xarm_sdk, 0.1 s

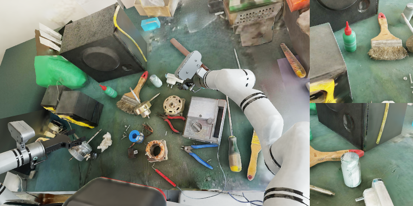R 517 43 35, 38 66 -64, 87 -50 0, 53. L 235 419 147, 53 -21 -82, -37 -93 0, 64. Camera 145 -199 731, 32 43 -84, 15 -90 -40
right.set_servo_cartesian([516.6, 43.0, 34.9, 179.7, -49.9, 60.2])
right.set_gripper_position(706)
left.set_servo_cartesian([235.1, 418.6, 147.4, -179.8, -34.7, -21.8])
left.set_gripper_position(850)

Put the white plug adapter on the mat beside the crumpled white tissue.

right.set_servo_cartesian([518.2, 50.1, 30.4, 180.0, -50.1, 60.0])
right.set_gripper_position(720)
